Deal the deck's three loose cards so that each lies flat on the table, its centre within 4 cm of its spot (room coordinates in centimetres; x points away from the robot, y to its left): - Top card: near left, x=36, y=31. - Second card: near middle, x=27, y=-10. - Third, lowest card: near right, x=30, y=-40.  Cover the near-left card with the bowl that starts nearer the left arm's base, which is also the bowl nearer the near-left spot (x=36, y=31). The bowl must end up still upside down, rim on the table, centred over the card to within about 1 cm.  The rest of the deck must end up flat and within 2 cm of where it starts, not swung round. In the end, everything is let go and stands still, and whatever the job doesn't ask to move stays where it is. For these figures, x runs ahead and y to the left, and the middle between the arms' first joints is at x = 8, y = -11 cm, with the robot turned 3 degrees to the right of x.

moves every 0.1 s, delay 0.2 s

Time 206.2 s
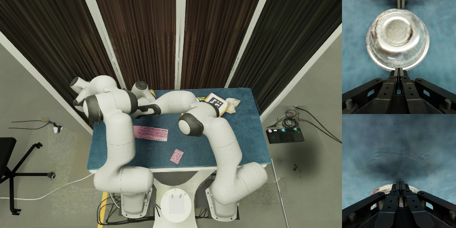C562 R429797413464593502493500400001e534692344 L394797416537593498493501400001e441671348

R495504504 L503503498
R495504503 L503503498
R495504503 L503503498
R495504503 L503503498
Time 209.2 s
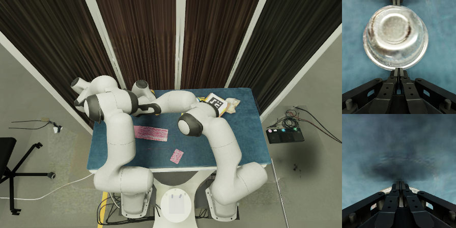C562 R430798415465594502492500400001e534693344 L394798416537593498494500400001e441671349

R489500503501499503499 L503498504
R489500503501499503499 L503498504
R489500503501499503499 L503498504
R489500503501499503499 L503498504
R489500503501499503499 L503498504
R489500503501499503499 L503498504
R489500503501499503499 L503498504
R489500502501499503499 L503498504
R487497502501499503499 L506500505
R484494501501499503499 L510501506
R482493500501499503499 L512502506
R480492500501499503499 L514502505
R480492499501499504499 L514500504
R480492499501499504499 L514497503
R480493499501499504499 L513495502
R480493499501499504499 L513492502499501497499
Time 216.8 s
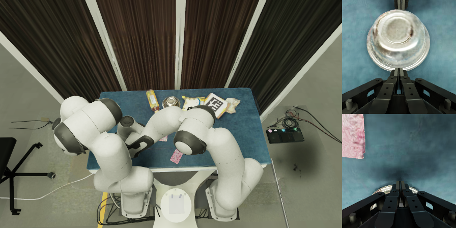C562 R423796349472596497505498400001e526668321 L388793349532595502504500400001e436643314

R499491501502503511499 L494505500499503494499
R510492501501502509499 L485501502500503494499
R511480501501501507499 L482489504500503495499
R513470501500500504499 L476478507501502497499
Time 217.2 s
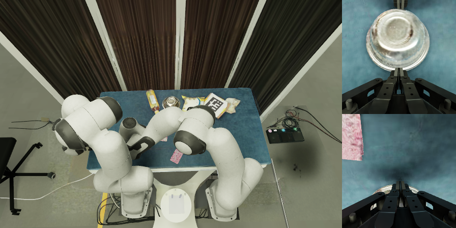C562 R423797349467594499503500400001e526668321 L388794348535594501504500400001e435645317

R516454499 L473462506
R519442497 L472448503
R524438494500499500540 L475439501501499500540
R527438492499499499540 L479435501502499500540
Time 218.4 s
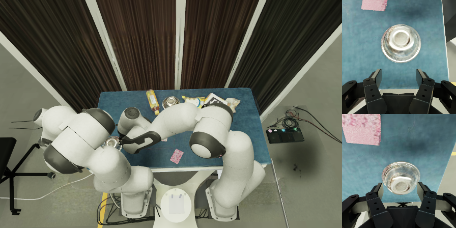C562 R426771351462593501501501400063e539654314 L381772351539592501501501400064e435638298

R513497494499499500508 L489493496499499501507
R513497494 L489493496
R513497494 L489493496
R513497494 L489493496
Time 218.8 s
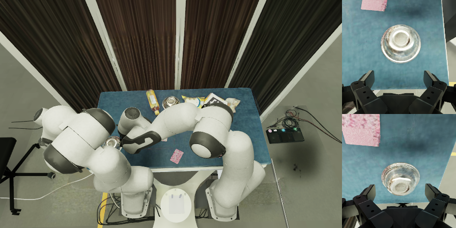C562 R426771351462593500501501400085e539653314 L381772351539592501501500400085e435638298

R513497494 L489493496
R512497496 L490493497
R509497497 L493494498
R505498498 L497496500
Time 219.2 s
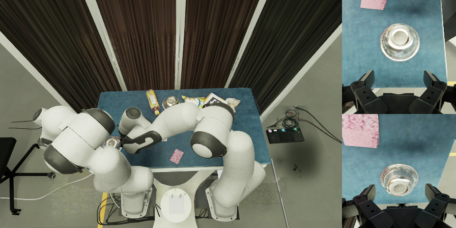C562 R427771350462593499501500400085e540653314 L380771350538593501502500400085e434638298

R502498499
hold
hold
hold
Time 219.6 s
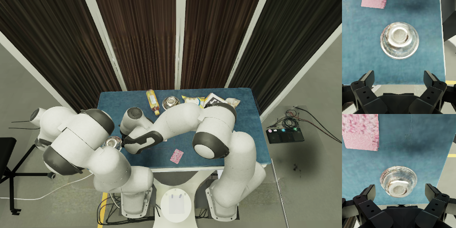C562 R429770350463593499502500400085e541652313 L378770350538593501502500400085e434638298

hold
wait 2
R505497501
R511493502
R526484505501497499500
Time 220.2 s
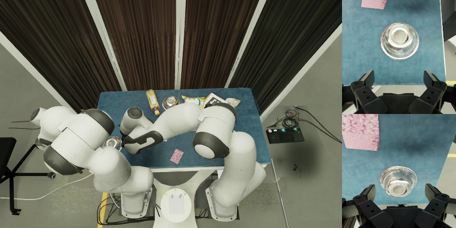C562 R429770350462593499502500400085e542651313 L378770350538593501502500400085e434638298

R539476508501494498500
R559469509501489496500
R575465510501484495500
R587468508502480494500
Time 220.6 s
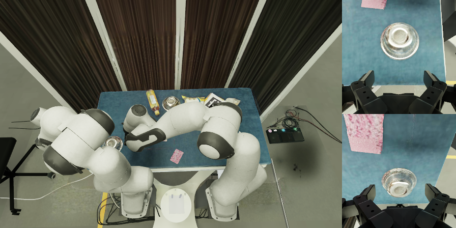C562 R434767351462592498504500400085e545649312 L378770350538593501502500400085e434638298

R594473506502477493500
R596482502503475492500
R596488499504473492500
R595493497504471492500
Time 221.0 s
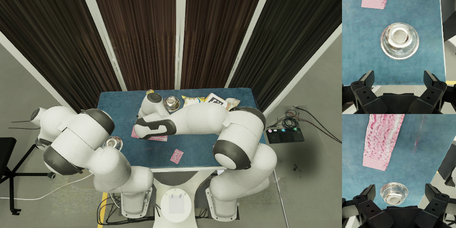C562 R459758357468594491526499403085e557640300 L378770350538593501502500400085e434638298

R594494497505469492500
R594494499505468493500
R594493500506468494500
R594493501506467494500
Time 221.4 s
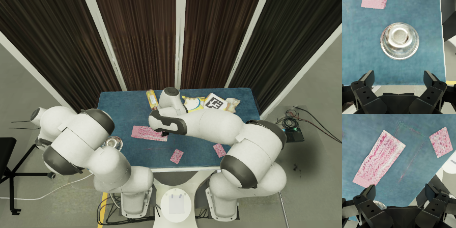C562 R488757358478597486554500416085e563637286 L378770350538593501502500400085e434638298

R595493502507466493500
R596494502508466493500
R595494502508467493500
R596494501508468494500
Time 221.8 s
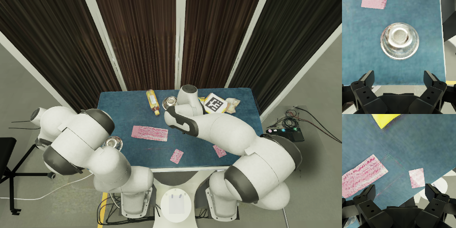C562 R512757360486598486576501435085e565636276 L378770350538593501502500400085e434638298

R595493501508469494500
R594493501507470495500
R593493502508471496500
R585494503507474497500
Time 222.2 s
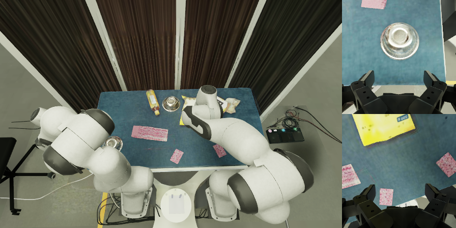C562 R543757362495599491594502466085e568636266 L378770350538593501502500400085e434638298

R578495505508476498500
R564496506507481498500
R554497506506485498500
R539497506504490497500
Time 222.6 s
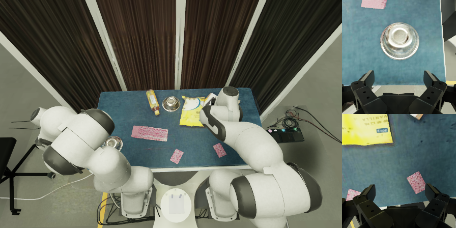C562 R569756363497600495600502491085e570637260 L378770350538593501502500400085e434638298

R529497506503494497500
R518497506502496497500
R512498506502498498500
R509498506502499498500
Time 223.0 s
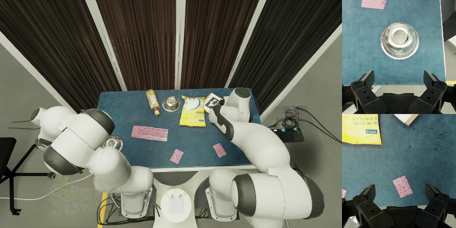C562 R579755363498600498600502501085e570638259 L378770350538593501502500400085e434638298

R508498506502499498500
R508498506502499498500
R508498506
R508498506
R508498506
R508498506
R506498505
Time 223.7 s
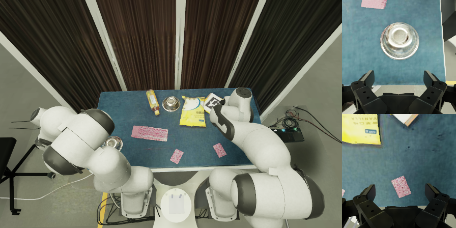C562 R580755363498600498600502502085e570638259 L378770350538593501502500400085e434638298

R502499504
R499500503
R498500502
R498500502
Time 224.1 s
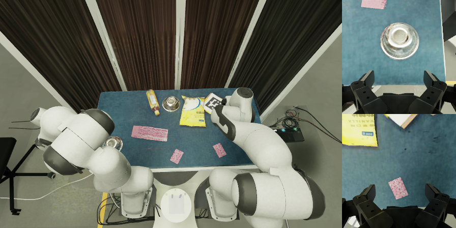C562 R582755364499600500600501502085e571638259 L378770350538593501502500400085e434638298

R498500502
R498500502
R498500502
R498500502
R498500502
R498500502
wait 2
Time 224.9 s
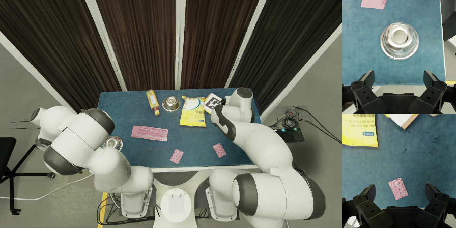C562 R582755365499600500600501503085e571638259 L378770350538593501502500400085e434638298

hold
hold
hold
hold
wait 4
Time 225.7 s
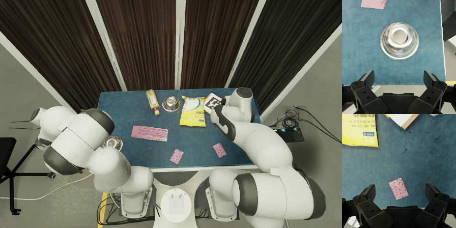C562 R582755365499600500600501503085e571637259 L378770350538593501502500400085e434638298

hold
hold
hold
hold
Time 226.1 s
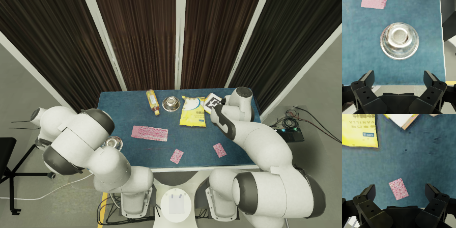C562 R582755365499600500600501502085e571637260 L378770350538593501502500400085e434638298

done
